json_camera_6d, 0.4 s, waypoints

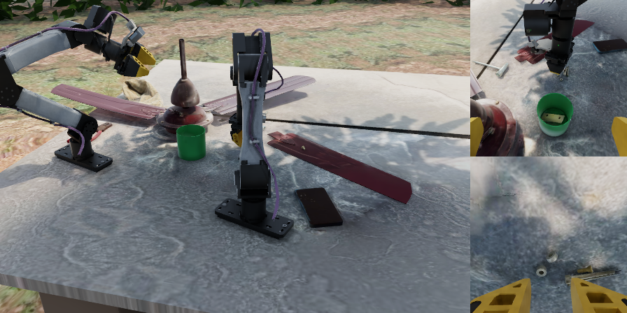R 34 -39 1460, 0 87 49, 90 21 -38, 25. L -259 -272 1389, 91 38 16, -4 47 -88, 93. Camera 711, -1 -88 -48
{"right": {"position": [0.034, -0.039, 1.460], "rotation": [0.439, -0.444, 0.781, 0.898, 0.213, -0.384], "gripper": 0.025}, "left": {"position": [-0.259, -0.272, 1.389], "rotation": [0.409, -0.796, -0.447, -0.042, 0.472, -0.880], "gripper": 0.093}}

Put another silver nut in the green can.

{"right": {"position": [0.036, -0.030, 1.464], "rotation": [0.437, -0.427, 0.792, 0.899, 0.203, -0.387], "gripper": 0.025}, "left": {"position": [-0.259, -0.271, 1.389], "rotation": [0.410, -0.796, -0.446, -0.043, 0.471, -0.881], "gripper": 0.093}}
